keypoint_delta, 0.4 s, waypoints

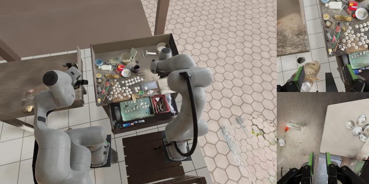R 197 1163 778, 0 100 1, 40 1 -92, 29. L -401 854 513, -3 89 46, 100 0 7, 88. Camera 1238, 0 88 47, 100 0 0

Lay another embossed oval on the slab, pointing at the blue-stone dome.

R443516632532501495473500499
